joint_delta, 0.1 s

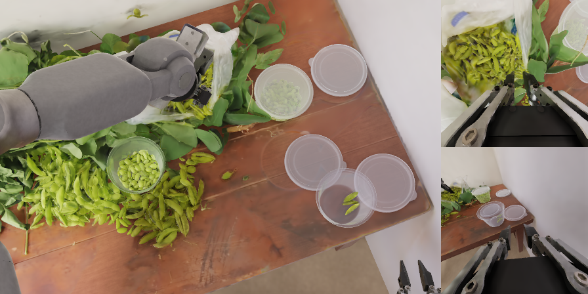R joints -132 70 45 122 26 8 1, 232 -338 116, 87 0 -49, 0 -100 0, 30. L joints -30 -72 95 -75 -125 34 -22, 577 45 89, 24 -15 -96, -50 -87 1, 19. Camera 103 6 1284, 29 -1 -96, -2 -100 0

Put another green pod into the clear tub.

R500500500500500500500499 L493485522521490497520501
